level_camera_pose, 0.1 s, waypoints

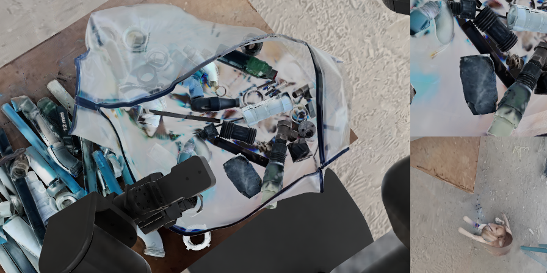R 321 729 442, -62 58 53, 66 2 75, 105. L -33 866 73, 37 91 20, 45 1 -90, 7. Camera 970, 0 98 20, 100 0 0
R580682361438558553566502575105 L492717268537591520545501410007

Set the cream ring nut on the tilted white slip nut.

L494718259538591518543500410000
